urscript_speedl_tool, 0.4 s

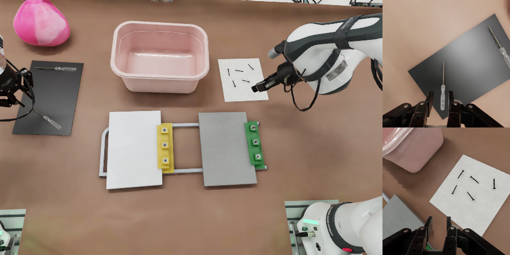R 314 750 466, -43 89 13, 72 25 65, 25. L -443 742 371, 0 100 0, 56 -1 83, 27. Camera 859, 9 92 37, 99 -10 0

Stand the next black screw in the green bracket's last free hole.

speedl(in_tool([0.049, 0.098, 0.060, 0.05, 0.18, -1.06]), a=5) # right
rq_move(180) # right
speedl(in_tool([0.000, 0.000, 0.000, 0.00, 0.00, 0.00]), a=5) # left
rq_move(172) # left
